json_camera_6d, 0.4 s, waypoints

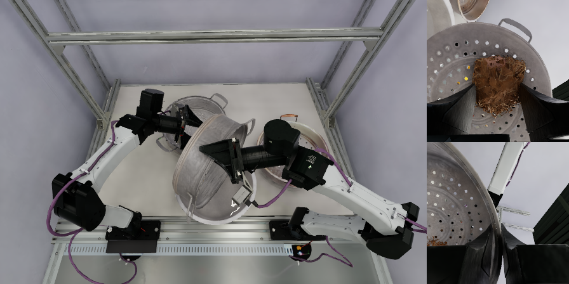R -23 24 595, -98 16 7, -12 -31 -94, 10. L -32 -21 763, 94 12 32, 28 -80 -53, 64. Camera 953, -2 -51 -86
{"right": {"position": [-0.023, 0.024, 0.595], "rotation": [0.125, 0.936, -0.329, -0.120, -0.314, -0.942], "gripper": 0.010}, "left": {"position": [-0.032, -0.021, 0.763], "rotation": [-0.189, -0.586, 0.788, 0.285, -0.801, -0.527], "gripper": 0.064}}

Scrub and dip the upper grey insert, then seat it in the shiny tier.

{"right": {"position": [-0.022, 0.024, 0.599], "rotation": [0.110, 0.934, -0.340, -0.136, -0.325, -0.936], "gripper": 0.000}, "left": {"position": [-0.030, -0.021, 0.752], "rotation": [-0.154, -0.595, 0.788, 0.270, -0.793, -0.546], "gripper": 0.025}}
